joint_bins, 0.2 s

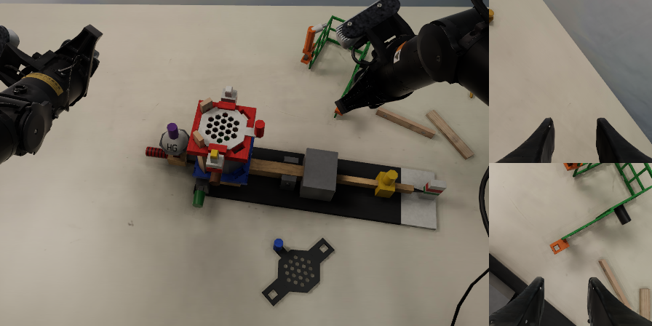R joints 19 95 -70 -3 44 -12, 387 -175 172, 43 9 -90, 49 -86 15, 34. L joints -7 87 -47 8 -3 -63, 423 250 183, 83 -8 -55, 39 -62 68, 32. Camera -4 23 705, 44 -2 -90, -1 -100 1

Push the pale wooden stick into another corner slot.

112 135 124 133 134 111 88 127 142 119 190 110 89 81
